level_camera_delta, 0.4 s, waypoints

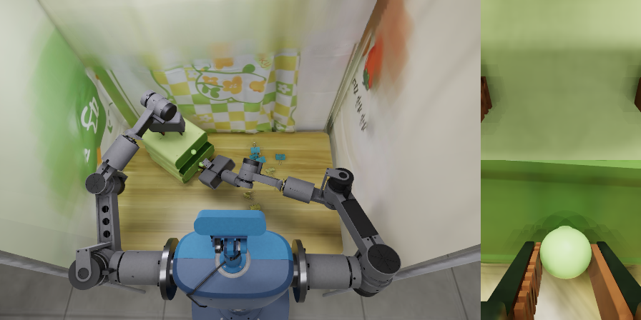R -184 1118 578, -63 55 55, 62 -7 78, 22. L -302 997 670, 1 98 21, 100 -1 -2, 68. Camera 1232, -2 88 47, 100 2 0

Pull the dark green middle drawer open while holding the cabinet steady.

R577498441485502480487 L500500500
